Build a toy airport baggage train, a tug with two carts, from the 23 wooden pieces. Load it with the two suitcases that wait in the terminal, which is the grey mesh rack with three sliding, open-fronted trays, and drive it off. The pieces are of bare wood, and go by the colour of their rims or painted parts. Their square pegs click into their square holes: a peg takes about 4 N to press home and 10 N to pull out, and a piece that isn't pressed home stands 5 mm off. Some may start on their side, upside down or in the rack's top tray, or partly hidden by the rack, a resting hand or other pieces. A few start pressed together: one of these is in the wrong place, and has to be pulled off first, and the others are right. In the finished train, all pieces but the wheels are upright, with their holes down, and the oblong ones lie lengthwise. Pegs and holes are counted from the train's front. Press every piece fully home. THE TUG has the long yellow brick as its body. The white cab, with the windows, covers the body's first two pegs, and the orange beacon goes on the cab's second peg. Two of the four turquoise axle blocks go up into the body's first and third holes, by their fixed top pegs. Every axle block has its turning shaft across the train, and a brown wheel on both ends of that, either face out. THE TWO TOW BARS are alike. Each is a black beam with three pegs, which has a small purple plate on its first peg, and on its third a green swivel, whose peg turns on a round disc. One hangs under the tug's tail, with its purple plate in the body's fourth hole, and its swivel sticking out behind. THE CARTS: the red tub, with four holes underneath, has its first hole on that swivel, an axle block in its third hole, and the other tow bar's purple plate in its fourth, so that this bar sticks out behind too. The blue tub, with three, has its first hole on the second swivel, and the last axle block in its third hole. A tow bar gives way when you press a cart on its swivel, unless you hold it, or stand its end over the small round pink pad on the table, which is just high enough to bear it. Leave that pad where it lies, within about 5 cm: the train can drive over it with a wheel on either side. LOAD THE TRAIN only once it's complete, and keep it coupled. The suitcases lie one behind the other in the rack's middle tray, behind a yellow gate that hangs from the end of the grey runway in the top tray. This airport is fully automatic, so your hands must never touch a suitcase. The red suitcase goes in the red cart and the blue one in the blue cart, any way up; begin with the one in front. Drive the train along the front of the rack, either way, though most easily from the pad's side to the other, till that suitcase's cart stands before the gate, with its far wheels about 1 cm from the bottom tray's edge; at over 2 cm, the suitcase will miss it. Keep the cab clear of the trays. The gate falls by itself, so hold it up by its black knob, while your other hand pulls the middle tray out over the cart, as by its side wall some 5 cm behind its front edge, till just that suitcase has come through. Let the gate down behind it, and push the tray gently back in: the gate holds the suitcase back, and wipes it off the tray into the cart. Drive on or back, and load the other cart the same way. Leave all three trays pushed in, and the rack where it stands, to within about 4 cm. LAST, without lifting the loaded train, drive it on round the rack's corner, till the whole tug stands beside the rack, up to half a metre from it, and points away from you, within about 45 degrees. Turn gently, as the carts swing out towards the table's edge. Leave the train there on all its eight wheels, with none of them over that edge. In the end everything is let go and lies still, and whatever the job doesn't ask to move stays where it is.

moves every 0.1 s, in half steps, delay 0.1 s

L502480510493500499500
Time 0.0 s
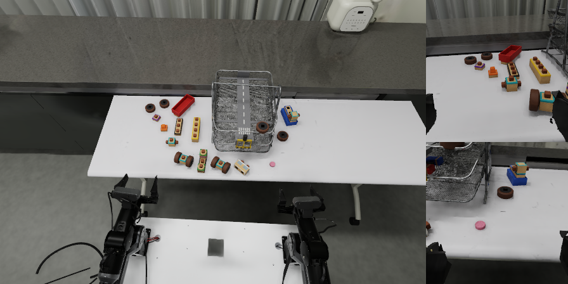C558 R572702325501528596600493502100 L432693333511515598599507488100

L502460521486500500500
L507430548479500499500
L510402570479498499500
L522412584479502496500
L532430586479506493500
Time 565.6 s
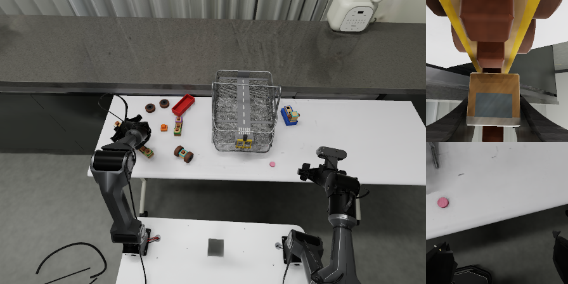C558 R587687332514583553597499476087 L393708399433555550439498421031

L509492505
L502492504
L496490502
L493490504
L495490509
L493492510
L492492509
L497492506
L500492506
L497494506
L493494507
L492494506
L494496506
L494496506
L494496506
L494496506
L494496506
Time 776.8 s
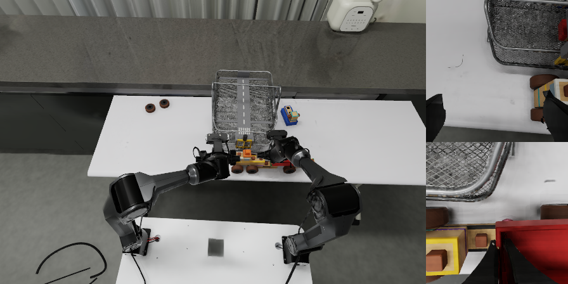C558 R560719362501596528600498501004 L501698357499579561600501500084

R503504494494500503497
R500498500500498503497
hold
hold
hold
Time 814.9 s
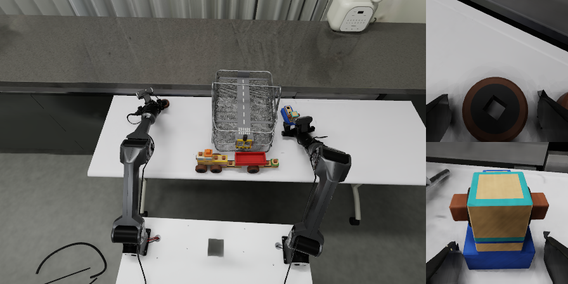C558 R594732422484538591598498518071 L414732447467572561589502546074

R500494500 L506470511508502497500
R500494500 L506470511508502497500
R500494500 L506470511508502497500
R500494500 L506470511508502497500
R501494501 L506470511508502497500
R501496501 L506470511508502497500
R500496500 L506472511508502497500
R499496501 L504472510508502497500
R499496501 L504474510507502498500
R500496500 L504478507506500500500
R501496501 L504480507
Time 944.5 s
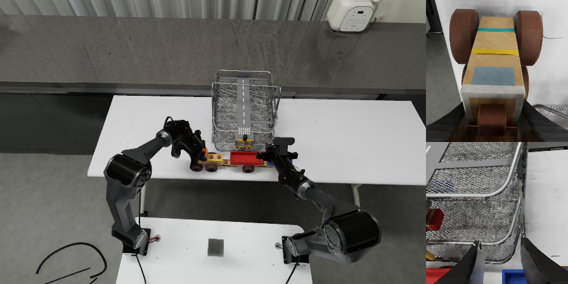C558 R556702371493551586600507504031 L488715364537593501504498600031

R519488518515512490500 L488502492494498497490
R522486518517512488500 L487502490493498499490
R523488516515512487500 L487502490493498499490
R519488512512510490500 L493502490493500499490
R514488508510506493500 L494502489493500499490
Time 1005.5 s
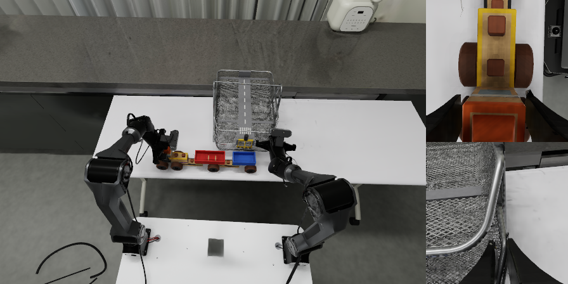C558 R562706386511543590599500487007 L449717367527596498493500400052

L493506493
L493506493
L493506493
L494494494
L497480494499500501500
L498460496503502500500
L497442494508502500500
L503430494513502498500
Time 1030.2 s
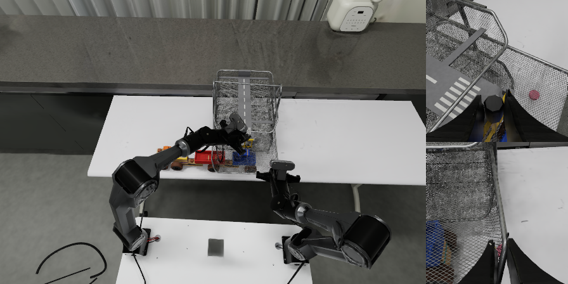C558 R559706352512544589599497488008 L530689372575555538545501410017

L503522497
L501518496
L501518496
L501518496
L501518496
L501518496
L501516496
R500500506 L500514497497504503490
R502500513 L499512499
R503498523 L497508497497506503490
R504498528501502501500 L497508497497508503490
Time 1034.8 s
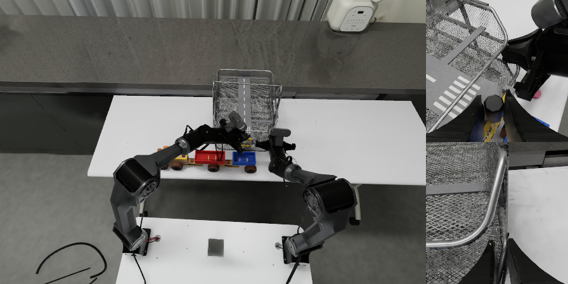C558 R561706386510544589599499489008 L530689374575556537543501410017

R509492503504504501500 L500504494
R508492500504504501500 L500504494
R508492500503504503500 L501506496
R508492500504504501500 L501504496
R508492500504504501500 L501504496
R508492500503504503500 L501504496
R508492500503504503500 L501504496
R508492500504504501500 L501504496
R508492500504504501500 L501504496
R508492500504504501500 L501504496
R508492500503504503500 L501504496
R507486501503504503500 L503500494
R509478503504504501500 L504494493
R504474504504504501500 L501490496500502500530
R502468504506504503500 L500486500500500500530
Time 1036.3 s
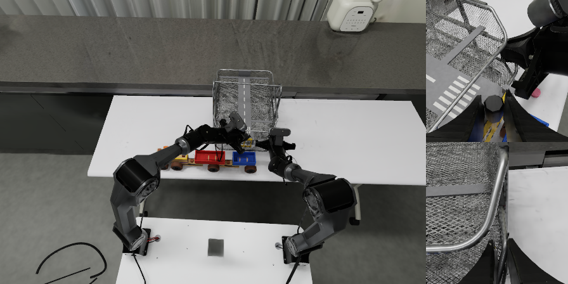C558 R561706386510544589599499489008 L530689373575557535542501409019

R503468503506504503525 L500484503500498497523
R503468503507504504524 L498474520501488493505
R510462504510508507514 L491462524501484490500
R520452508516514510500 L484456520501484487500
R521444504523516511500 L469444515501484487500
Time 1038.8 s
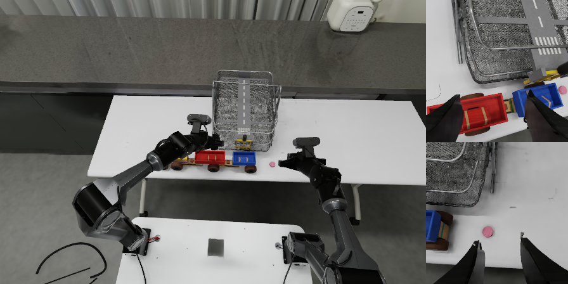C558 R572690349495575566600503505031 L495683366538574555592472473053

R556476456494536506500 L484470526502466477500
R555478453493538504500 L481472526501464479500
R549478461496538507500 L482474527502468480500
R544480462497536506500 L478476526500464480500
R540480464499536507500 L474476525498460479500
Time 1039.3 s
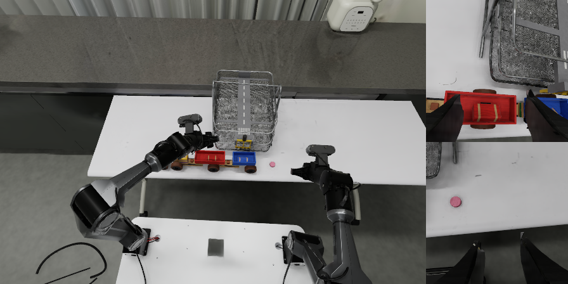C558 R583689336509583555599496490031 L488684366528577557595468497053

R526480481503530508500 L468478528497454477500
R514482500509522511500 L465476531498454479500
R506484514513516510500 L464478532498454479500
R502484518514516511500 L463478531497452480500
R500484520514514511500 L463482531495452482500
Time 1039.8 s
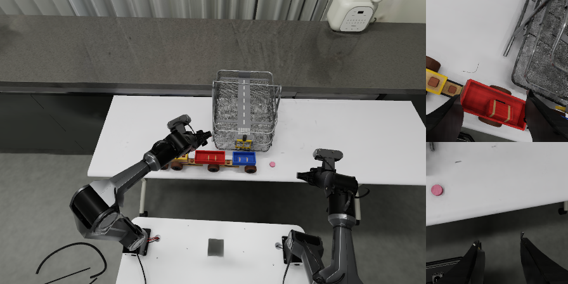C558 R587689330515586549598493482031 L480686365515583554589465528053

R500484520514514511500 L461484529495452482500
R499484518514514511500 L460490531494452483500
R499484518514514511500 L461496529494450483500
R498484520514514511500 L462498528491450483500
R498484520514514511500 L462504528490450485500
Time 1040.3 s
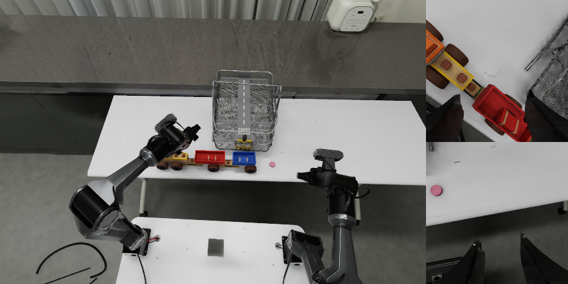C558 R587689330516586549598493482031 L470686365504588548574466557053

R500484520514514511500 L461506529490450485500
R499484518514512511500 L460508531490450485500
R499484518514512511500 L458508529490450485500
R500484520514514511500 L460510528490450488500
R499486521514514511500 L458524526488448489500
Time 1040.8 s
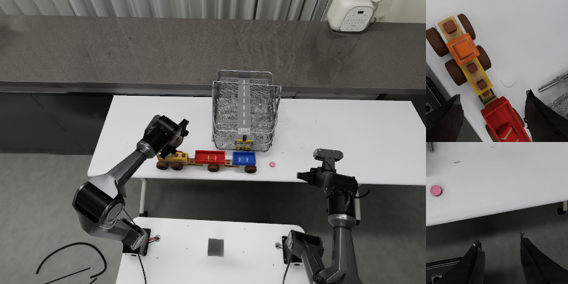C558 R587688330516586549598492482031 L462688365496593536551471581053

R498486520513514512500 L458540526488448489500
R498486520514512511500 L470532526493462490500
R498486520514512511500 L472534523494468492500
R499486521514512511500 L472538520496470493500
R499486521514512511500 L474540519496470493500
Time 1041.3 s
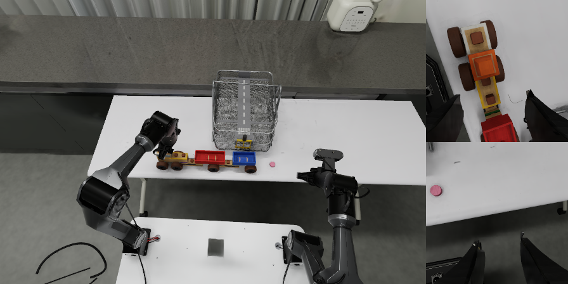C558 R587688330516586549598492481031 L455693365493597525529478593053

R499486521514514511500 L476538519497472494500
R498486520516514512500 L484526523501478496500
R498486520516514512500 L486524523501480496500
R499486521514512511500 L488522524504480496500
R499486521513512512500 L486524523503480494500
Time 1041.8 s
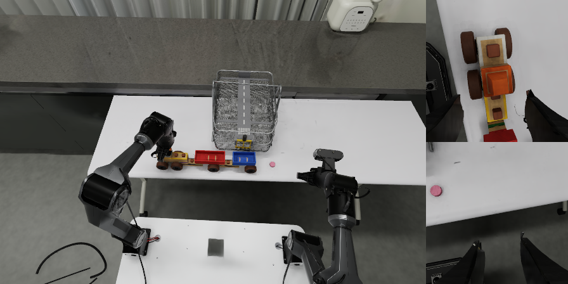C558 R587688330516586549598492482031 L452698365492598518519484597053

R499486521513512512500 L486524523503480494500
R499486521513514512500 L486524523501480496500
R498486520513514512500 L488522522503480497500
R498488520514514514500 L491516521506484497500
R498488520513512512500 L492512523506486497500
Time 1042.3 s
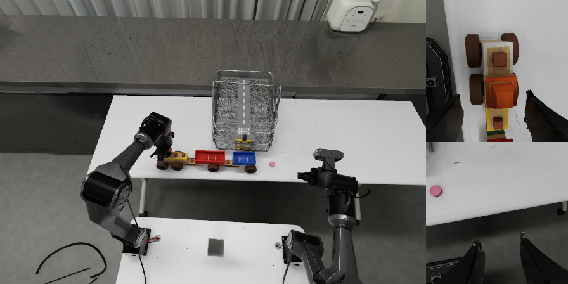C558 R587688330516586549598492482031 L450701364491598515512486598053

R499486521513512512500 L495510523506488497500
R498488520513514512500 L495508523506488497500
R498488520513514512500 L495508523506488497500
R496488521514514514500 L495508523507490498500
R496486521513512512500 L495508523507490498500
R498488520513512512500 L495506523507490498500
R498488520513512512500 L495508523506490497500
R499488521513514512500 L495508523507490496500
R499488521513514512500 L495506523506490497500
R496486521514514514500 L495506523507490498500
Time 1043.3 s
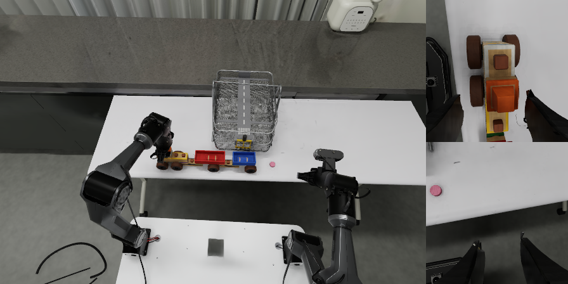C558 R588688330516586549598492482031 L450701364491599514511487598053

R496486521516514512500 L496506521507490498500
R499488521514512511500 L496506521507490498500
R498488520513512512500 L496506521506490497500
R496488521513512512500 L495508523506490497500
R499488521513514512500 L496506521507490498500
R499486521514514514500 L496506521507490498500
R496488521514514514500 L496506521507490498500
R496488521513514512500 L495506523507490498500
R498488520514512511500 L495506523507490498500
R499488521514512511500 L495508523506490497500
R499486521514512511500 L495508523506490497500
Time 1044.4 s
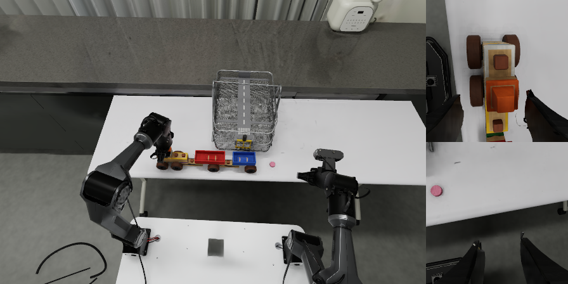C558 R587688330516586549598493481031 L450701364491599514511487598053

R499486521514514511500 L495506523507490498500
R499488521514514511500 L496506521507490498500
R499488521513514512500 L496506521507490498500
R499488521513512512500 L496506521507490498500
R499486521514512511500 L495506523507490498500
R499488521514514511500 L495506523507490498500
R499488521513514512500 L495506523507490498500
R487482548513510515469 L495518528500488500500
R478476576512506517469 L494530536493484502500
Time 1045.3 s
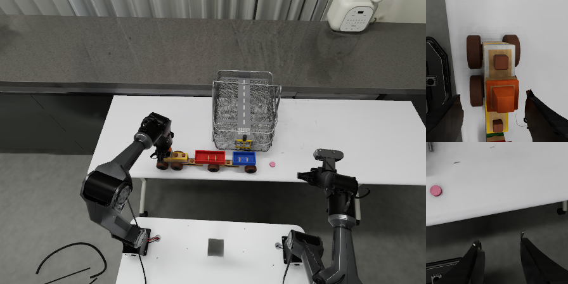C558 R587688330516586549598492482024 L450702365491599514510487599053

R467476596510504515483 L501530540494488503500
R461482601509504517500 L505526541496492502500
R459484601509506517500 L508522538
R454486597510506515500 L505512527
R450488596510506515500 L502506521
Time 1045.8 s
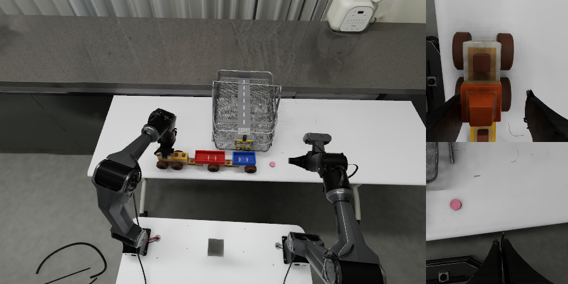C558 R580687344510588546599495489000 L451707370489599508508493599053

R448492592510506515500 L500502517504496498500
R441494588510506515500 L499502518506496497500
R437494584510506515500 L499502518507496498500
R437494578510506515500 L500502517507496498500
R435496574510506515500 L500502517507496498500
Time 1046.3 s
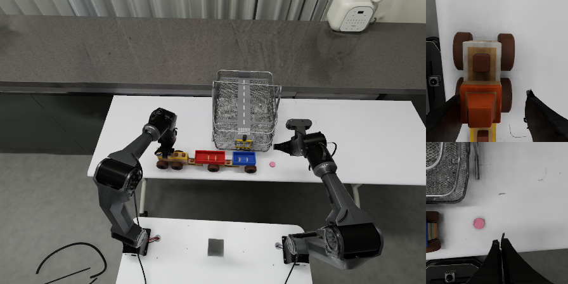C558 R569690359506590543600495495000 L451707370489599507508494599053

R437496567512508514500 L499502518507494498500
R443494559512510514500 L499502518506494497500
R452490551513510515500 L499502518506496497500
R467484538513510515500 L499502518507496498500
R474480533513512515500 L499502518507496498500
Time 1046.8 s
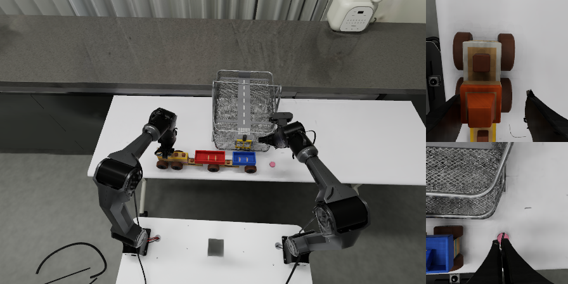C558 R558694368505591541600495499000 L451707370489599507508494599053

R475480529513512515500 L499502518507496498500
R477480527513512515500 L500502517507494498500
R478480526513512515500 L500502517507494498500
R479478527513512515500 L499502518506496497500
R481476526515512517500 L499502518506496497500
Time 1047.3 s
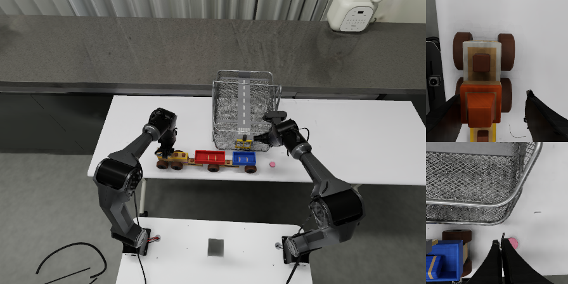C558 R554696371504591540600495500000 L451707370489599507508494599053

R481476526515512517500 L499502518507496498500
R482476524514512514500 L499502518507496498500
R485474522514512514500 L499502518507494498500
R491472519513512515500 L499502518507494498500
R495470517515514517500 L500502517507496498500
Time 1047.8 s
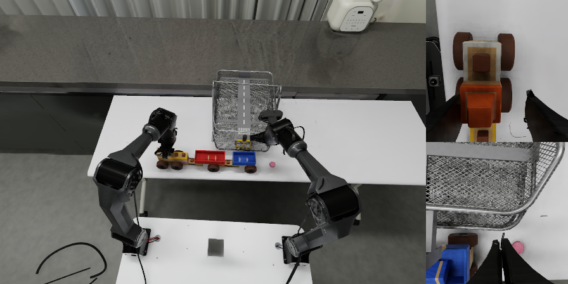C558 R551697372504591540600495501000 L451707370489599507508494599053

R496470516515514517500 L499502518506496497500
R496472516515514517500 L499502518506496497500
R496472516513514515500 L499502518507494498500
R496472516513514515500 L500502517507496498500
R498472514513514515500 L499502518507496498500
R498472514513514515500 L499502518507496498500
R498472514513514515500 L499502518506494497500
R498472514513514515500 L499502518507494498500
R498472514513514515500 L499502518507494498500
R497474511512512514500 L500502517507496498500
R497478509509508511500 L499502518506496497500
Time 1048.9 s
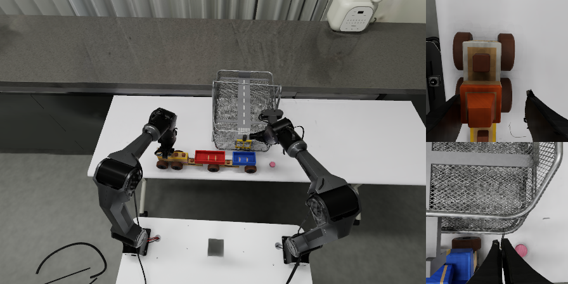C558 R551696373503590543600498498000 L451707370489599507508494599053

R499486504504504507500 L499502518507496498500
R499490504504502504500 L499502518507494498500
R500492503 L500502517507494498500
R500492503 L499502518507494498500
R500492503 L499502518506494497500
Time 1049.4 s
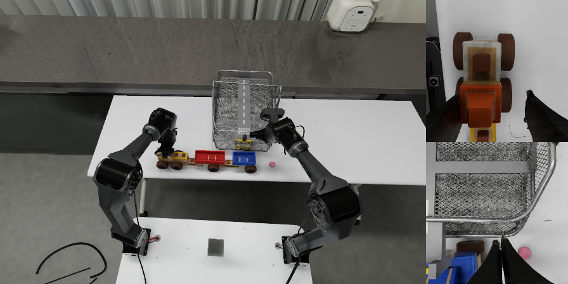C558 R551694374501590545600500496000 L451707370489599507508494599053

R501492501 L499502518506494497500
R501492501 L499502518507496498500
R501494501 L499502518507496498500
R501494501 L499502518507496498500
R501492501 L499502518507494498500
R501494501 L499502518506494497500
R504504504496504502500 L496508513504494498500
R506514508489504497500 L493514507
R506520511490504499500 L494520500501496501500
R504526510492502500500 L494526494
R504520510 L489528495497496503500
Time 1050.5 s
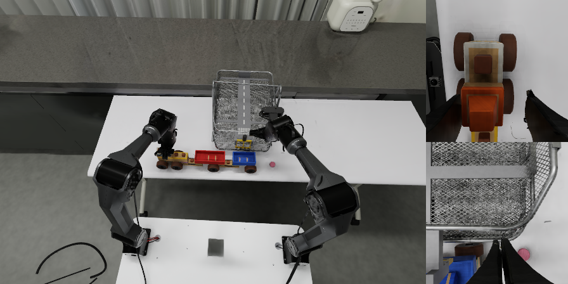C558 R551696376503591542600499495000 L451709369489599507508494599053

R502512513 L484528499494494503500
R500504514 L484526502494494503500
R500500514 L484528499494496503500
R500498514 L486522500494496503500
R500498514 L487518502
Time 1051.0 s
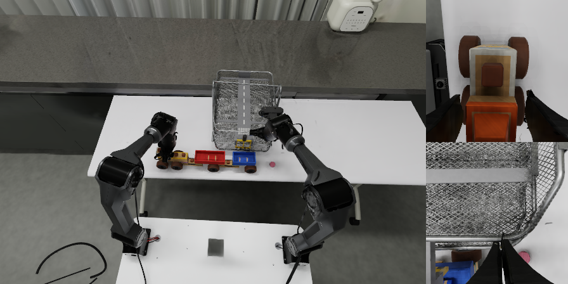C558 R552698378503592540600499495000 L449714367487599502508499600053

R500498514 L490512504
R500498514 L490506504
R502498513 L492506506
R502496510 L492506506
R502496507 L492506506
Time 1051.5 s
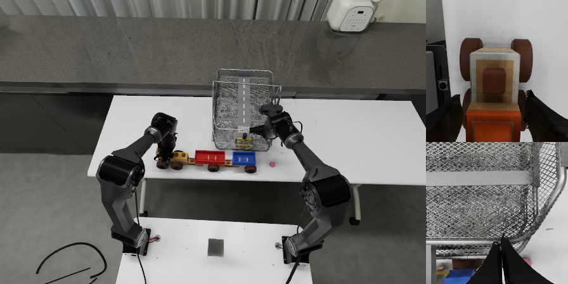C558 R552699380503592540600499495000 L449715367486599501508500600053

R502496507 L492506506
R500494497 L492506506
R498492490 L493504504
R497486475 L496502502
R496480460
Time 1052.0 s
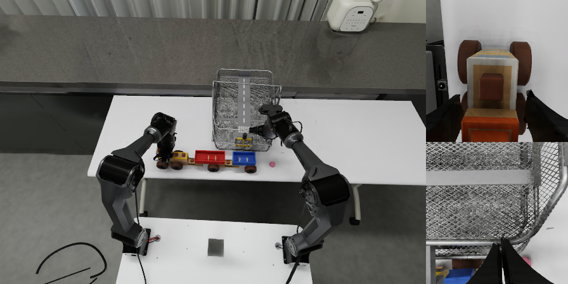C558 R552699380503592539600499495000 L448716368487599501508500600053

R496472455
R498472456
R499476460
R501484467
R501486473
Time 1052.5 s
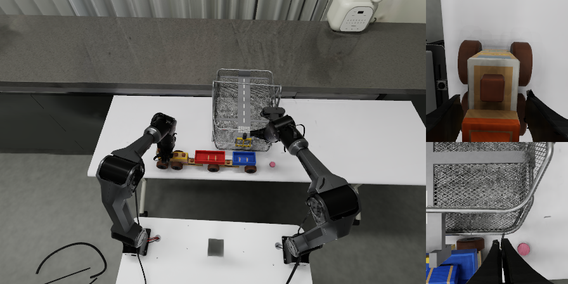C558 R551694373502591541600500495000 L448716368487599501507500600053

R501488476
R502490477
R501490479
R501490479
R501492479
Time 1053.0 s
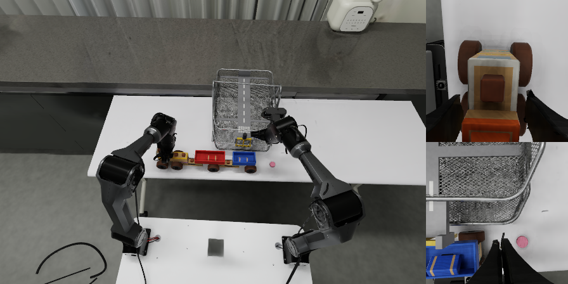C558 R551690370502591541600500495000 L448716368486599501507500600053

R501494484
R503498489
R503502491
R501502493
R501502493
